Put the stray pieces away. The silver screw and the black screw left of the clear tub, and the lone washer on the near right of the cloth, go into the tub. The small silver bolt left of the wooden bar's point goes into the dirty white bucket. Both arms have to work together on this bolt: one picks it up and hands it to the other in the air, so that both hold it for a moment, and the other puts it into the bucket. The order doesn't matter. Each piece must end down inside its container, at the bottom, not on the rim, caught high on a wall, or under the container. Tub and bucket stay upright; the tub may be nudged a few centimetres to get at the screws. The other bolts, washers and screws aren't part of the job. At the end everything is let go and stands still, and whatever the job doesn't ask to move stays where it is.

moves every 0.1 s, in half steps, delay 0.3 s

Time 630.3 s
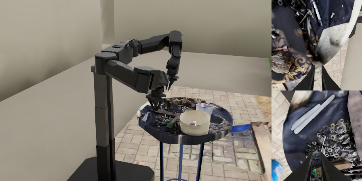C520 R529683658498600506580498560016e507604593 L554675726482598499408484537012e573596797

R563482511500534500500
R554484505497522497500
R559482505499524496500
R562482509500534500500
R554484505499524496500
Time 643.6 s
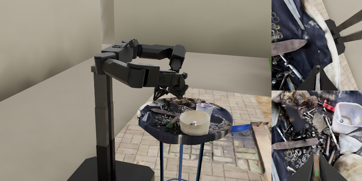C520 R566664662529582550583505444010e498599589 L530685706448583479431475568006e578620785

R429512522527494487500 L490472501470486510500
R425510529528492489500e442550479 L488472502470486510500
R425512534528490489500e447550482 L490474501470486510500e465534560
R431512534530494488500 L491472503470486512500e463534559
R432510538530492488500 L492472501468486511500
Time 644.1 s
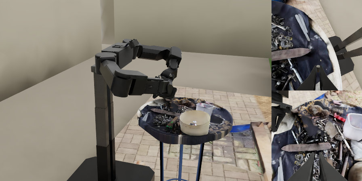C520 R551665666536562570587505451010e483606582 L529680705446568450424486563006e573626800

R431510540528492489500 L492472503469486508500
R436510541528492489500 L491474503470486510500
R434508543530492488500 L489474504470486510500
R441512550528494489500 L491474503472486511500
R441512556528492490500 L491472503472486511500
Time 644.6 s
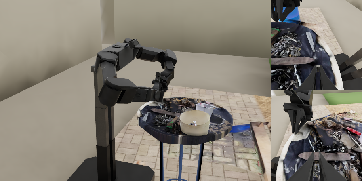C520 R535665674538536585591503458010e473616579 L529675704450545426416495554006e565634813

R457508567525490494500 L492474501472486510500
R475510570518492496500e539568516 L491478503477490508500
R481504570516490497500e542568519 L492480503483492506500
R488500540512496498500 L494484502490496501500
R499498530506498498500 L492486503490498501500
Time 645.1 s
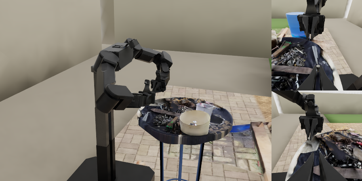C520 R525666685538511592592499462010e473626580 L528670704459519411409498542006e558640820

R502498531506498498500 L494482500488498502500
R498498539508494497500 L494486502491496503500
R496500533506494498500 L496486501492496501500
R500502525 L494488502494498500500
R501504523504498501500 L494486500492500501500
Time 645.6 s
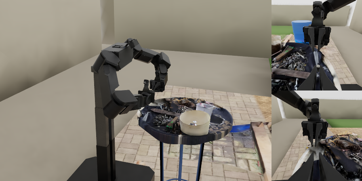C520 R525666694536504593593499464010e480635583 L528669704463508407407499537006e555642822

R499502523 L496486499492500501500
R501504523504498499500 L498488501494498500500
R500504519 L498488501
R499506515 L496490501
R499504509 L496490501e493506504
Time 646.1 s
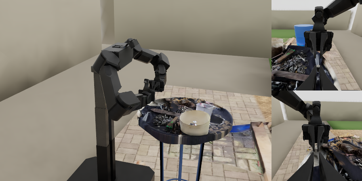C520 R526665699535501594594499465010e485638585 L527667704466502406406499534006e553644823

R498504507 L496490501e493506504
R498504507 L496490499
R498506507 L497492499
R500506506 L500494500
R499502504 L500496500
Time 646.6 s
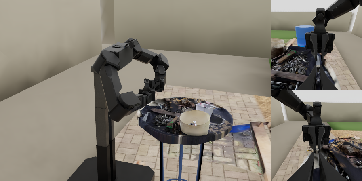C520 R526665700534501594594499466010e486639585 L527667705467501406406499533006e552645823

L502496499
hold
hold
hold
hold
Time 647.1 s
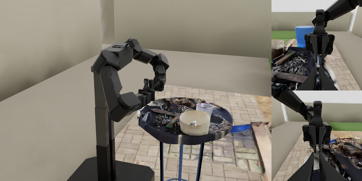C520 R525665701534500594594499466010e486640586 L527666705466501406406500534006e552645823

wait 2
R504502505
R509504508
R510506509
R507504508
R504502507
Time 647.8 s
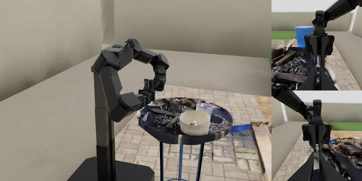C520 R526666701534500594594499466010e487641586 L527666704466501406406500534006e552645823

R501498504
hold
hold
hold
R501500502
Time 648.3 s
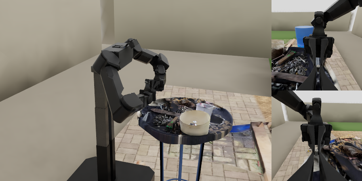C520 R527667703534500594594499466010e489642587 L527666704466501406406500534006e552645823

R500498506
R499498509
R499496509
R498496507
R497496505
R497496503
R497496503
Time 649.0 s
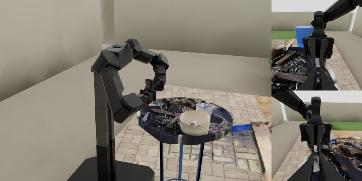C520 R527667704534500594594499466010e490643588 L527666705466501406406500534005e552645824

R497496503
R497496503
R497496503
hold
R499498503502500499495
R499498503502500499495
R499498503500500500495
R499496503500500500495
R501496502500500500495
R501496502500500500507
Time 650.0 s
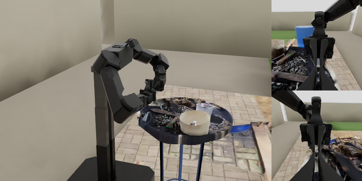C520 R527667704534500594594500466006e490643588 L527666705466501406406500534006e552645824

R499496503
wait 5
R499496503
L497498499498500501518
L497498499498500501518
L496500501498502501511
hold
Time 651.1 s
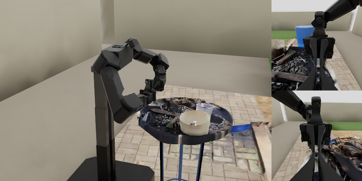C520 R527667704535500594594500465006e490643588 L528666704467501406406500533008e552645824

hold
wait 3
R496498480 L504502513
R492498463499500503500 L511502528
R516502440489510512500 L528506520508498497500
R539500428484518522500 L542510507510498492500
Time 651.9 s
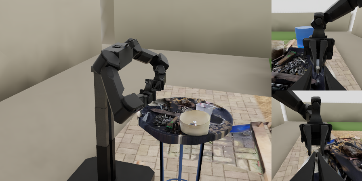C520 R527667705534500594594500466006e489643588 L527665705465499406406501535022e552644824

R534490451489512510500 L537498496503500495500
R537490452487512511500 L554496490505500490500
R541498446484514522500 L566498488509502489500
R540490451485512507500 L557494487505500490500
R542494448487514511500 L556494485505502490500
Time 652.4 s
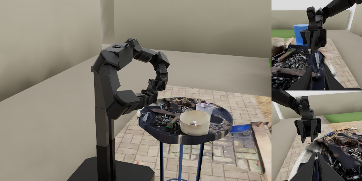C520 R530668693540511591590511459006e482634583 L530668708463504407407500537022e552641826

R547502440485516524500e476470491 L557496487509506489500
R545496447486514509500e478474492 L556492483504500488500
R551494443486516509500 L556492485503500491500
R549500437482516523500 L557496487508506491500
R547494444486516509500 L556490483505500490500
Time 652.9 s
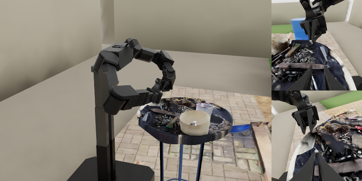C520 R537667683544529585583522450006e478627581 L542669707460515409409505541022e556637823

R546492442486516509500 L560492484505500490500e518494479
R546500436484516522500 L555496488508506491500e521494474
R548490444486516509500 L557488481501498491500
R550490441487518511500 L560486484505500490500
R545496434484518522500 L559492488509506489500
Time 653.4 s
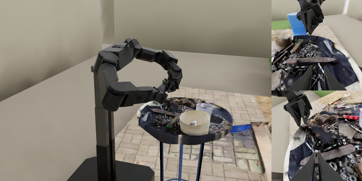C520 R543668675543544578575530441006e477622580 L549671707456523413412507546022e560636819

R548488444486514509500 L557486481503500491500
R551488445489514510500e504490501 L554492484505500490500
R549496437486518522500e511490502 L556500490509506489500
R547490451491516510500 L552492485505502490500
R547486457489512512500 L558488483505500490500
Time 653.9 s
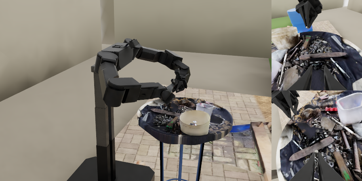C520 R552668662543562566562533429006e477616580 L562670704456531416413510549022e565633813

R549490444484516522500 L558496489509506489500
R550484454488514508500 L554492484507502489500
R545488453489514512500 L555488481505500490500
R543498441485516524500 L558496489509504489500e521490461
R548486454489512510500 L550492485506502492500
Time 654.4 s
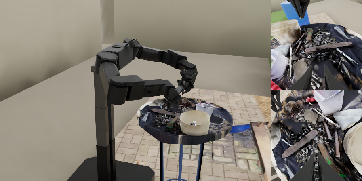C520 R559668650537575554547535419006e480614580 L572673703454541421417513554022e569631806

R548488454489514512500 L554480480503500491500
R543500439485518524500 L563486487508504487500
R543492454489514512500e531494511 L553480482503502491500
R546498455490514514500e536498513 L554480480503500491500
R547512444484516522500 L559488487507504489500
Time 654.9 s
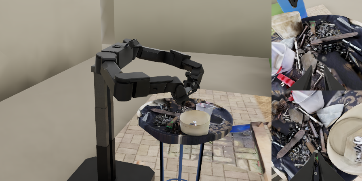C520 R567667639528586542532532411006e486610582 L583675702454551427421514559022e573629798

R547512459488514515500 L551480483501500491500
R535530486494508506500 L547474478499500492500e516458461
R527550491495508504500 L549482488506504492500e516450454
R523560492496506506500 L551488489511502488500
R513574506496502508500 L548484480505502490500
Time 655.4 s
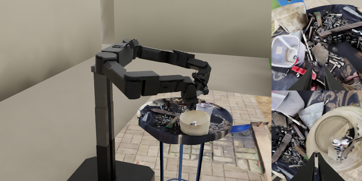C520 R576670631518593532520528406006e496610586 L593675699455557431424516563022e577626788

R511580509497504505500 L551492487507504489500
R508570510 L547486484506502492500e510446442
R503550503 L554482484509504489500e509438427
R505532496e508522506 L566488490514506485500
R506518494496502501514e503516503 L572490482512504485500
